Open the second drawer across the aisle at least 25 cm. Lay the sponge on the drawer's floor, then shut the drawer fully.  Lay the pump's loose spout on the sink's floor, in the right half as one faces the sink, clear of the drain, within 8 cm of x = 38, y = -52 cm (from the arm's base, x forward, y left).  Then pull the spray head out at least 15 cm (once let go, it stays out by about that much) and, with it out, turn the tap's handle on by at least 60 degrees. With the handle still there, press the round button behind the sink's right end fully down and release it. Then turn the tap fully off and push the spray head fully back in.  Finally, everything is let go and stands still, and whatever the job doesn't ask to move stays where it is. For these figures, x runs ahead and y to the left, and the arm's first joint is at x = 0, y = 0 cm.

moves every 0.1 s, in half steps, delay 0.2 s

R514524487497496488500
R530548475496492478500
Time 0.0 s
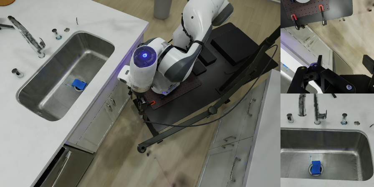C564 R496681332492600505532507406088e576618422

R552588451492484460500
R568618433488478446500
R580640420486474433500
R584652416485472427500
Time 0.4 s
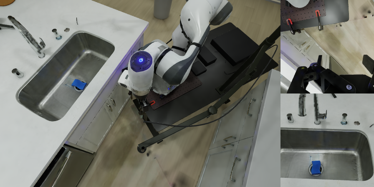C564 R502690328506600502537500407088e571615420

R587654412485472425500
R588654410484472424500
R591652406485472425500
R594648405484472428500
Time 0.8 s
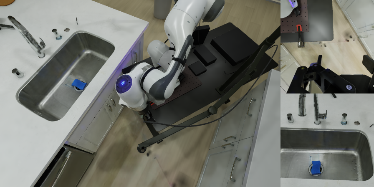C564 R513709319535593498545481413088e556608411

R599642400483472431500
R603636394482472433500
R610630391480472439500
R617628387480474443500
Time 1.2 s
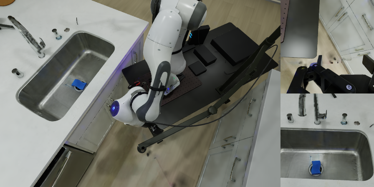C564 R529730309565576499546459422088e532605390

R629620384478474449495
R635614383478476453495
R644604383477478460490
R649596385474480464494
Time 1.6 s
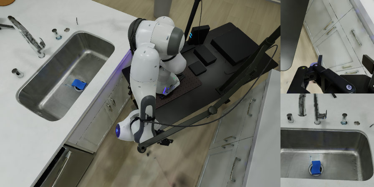C564 R546748297583555504543440432085e512616365

R655584387473480471489
R658576390473482475493
R663566390471484481488
R666558393471486485493
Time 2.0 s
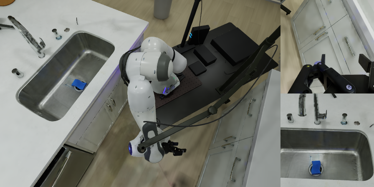C564 R569761284590542509539427444073e504634345

R669552394470488488490
R670548397469490490494
R670546397470492492490
R670544397470492492493
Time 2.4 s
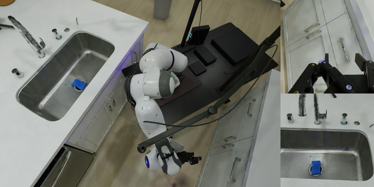C564 R593769272592537512539418458060e509650332

R658542403472492493491
R645540409475492494495
R610536424480494494495
R581530437482496495500
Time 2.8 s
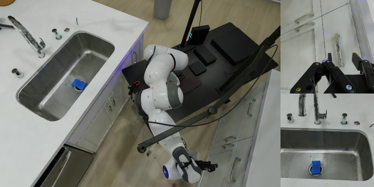C564 R621775259592536513539412472046e521664323

R542522454488498497500
R517514465490500498500
R502508477493500499500
R499504483493500499500
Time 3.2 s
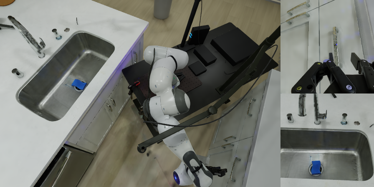C564 R631778254593536513538410477045e528672320

R500502487
R501502488
R501502493
R502502495
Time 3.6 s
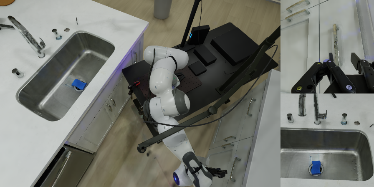C564 R631779252593536512537410479045e529673320

hold
hold
hold
hold
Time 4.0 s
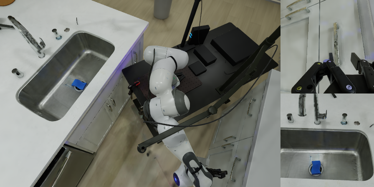C564 R631779251593536512537409480045e529674319

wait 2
R522508505
R545518510
R571532515
R592542516
R595544515
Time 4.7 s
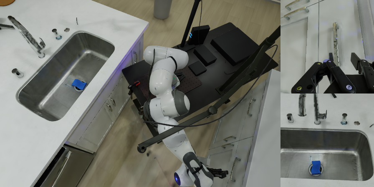C564 R634780252593535511537409480045e530676319

R590542508
R572534502
R557526495
R536516492
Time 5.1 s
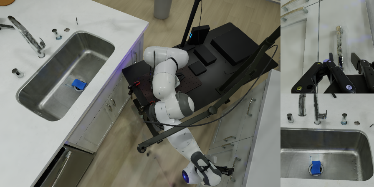C564 R646785256593536513538409481045e536681319

R520508491
R511504490
R507500492
R506500495503502501460
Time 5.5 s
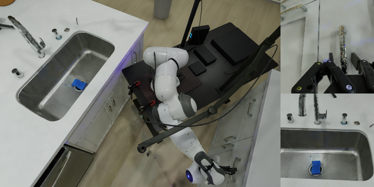C564 R651788256593536512537409482045e540685319

R508500498503502501460
R508500498504502500460
R506500499504502500469
R504502498503502501479
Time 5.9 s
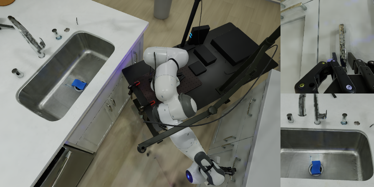C564 R652788255593535512537409482020e540685319

R500504500504500503486
R500504500504500503486
R500504500504500503486
R500504500
R501504502
R500504500
R500504500
R474504515
R446504530
R400504554
R356504579
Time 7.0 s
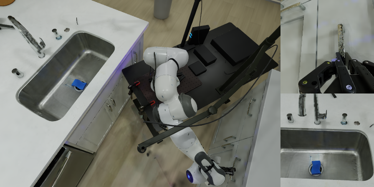C564 R652787255593535511536409481014e539684319

R319504599
R294504613
R284504618
R282504619
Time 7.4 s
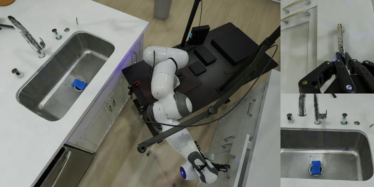C564 R641787261593534512535409480014e531680319

R285504617499500507490
R289504615499500507490
R303504607497498508490
R313504601497498508490
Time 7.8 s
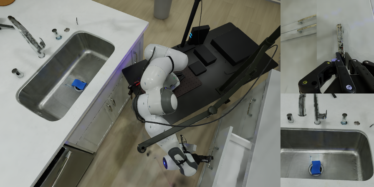C564 R616787274594532512534408479015e513671323

R345502584497498508490
R376502570498498510490
R416502546497498508490
R447502532497498508490
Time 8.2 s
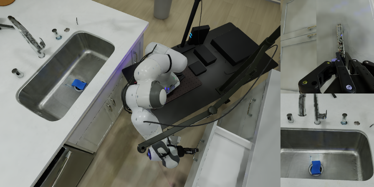C564 R595787285594532511534408478015e501664329

R466502521497496508490
R475502516497496508490
R475502516497496508530
R475502516497496508530
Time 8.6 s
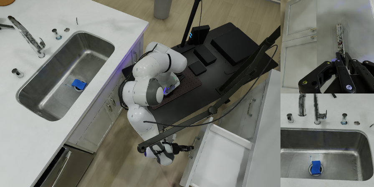C564 R589787288594533511534409478015e498662331

R475502516497496508530
R486496518497496504520
R500490518498496501511
R511490515
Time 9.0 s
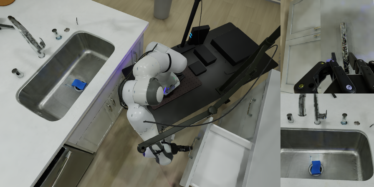C564 R585789289592537511538410479044e498660332

R513492509
R512496503
R510498498
R506498495
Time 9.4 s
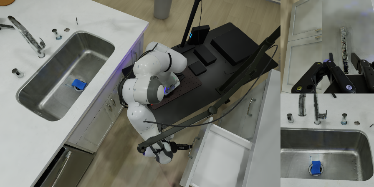C564 R585788291592537512539410480045e499659332

R504500494
R502502495
R501502493
R499502494
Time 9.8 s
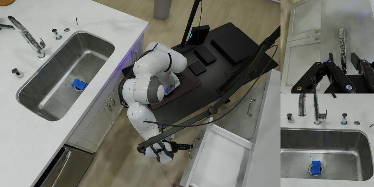C564 R586787291592537512538410480045e499659332

R499502494
R500502496
R500502496
R500502496
R500502496
R501502497
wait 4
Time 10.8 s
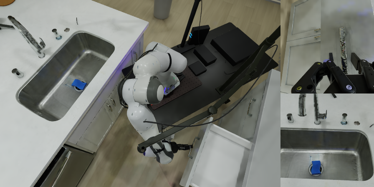C564 R586788290592536512538410480045e498659332

hold
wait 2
R472490487
R444482476
R393464475504502503500
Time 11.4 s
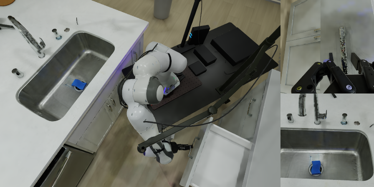C564 R586788290593536512538410480045e498659332

R352446486509504505500
R322430520518508509500
R308418549524512513500
R310412575528514518507
